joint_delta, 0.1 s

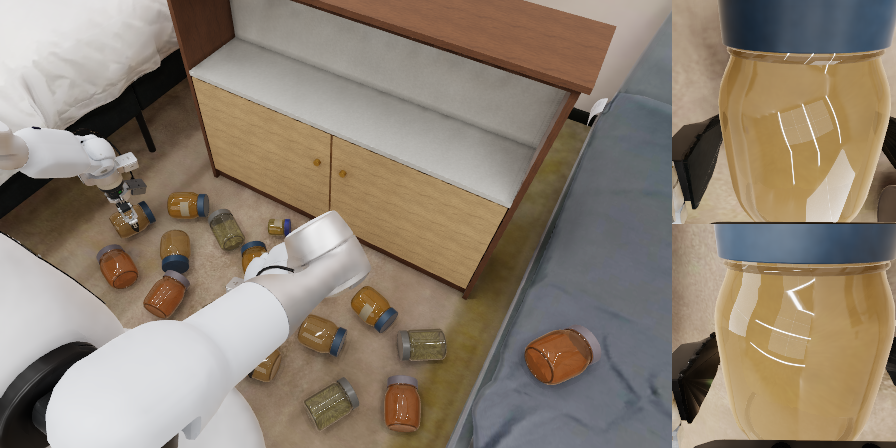R joints 7 85 -111 67 56 -30 -36, 277 -62 34, -34 -6 -94, 93 16 -34, 87. L joints 11 -44 70 -35 -62 34 31, 431 543 35, 0 1 -100, -34 -94 0, 86. Camera 6 -415 1171, 53 29 -80, 51 -86 3

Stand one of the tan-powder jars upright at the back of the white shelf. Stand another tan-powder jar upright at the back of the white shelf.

R512495502515501494499479 L493515499474500510493480
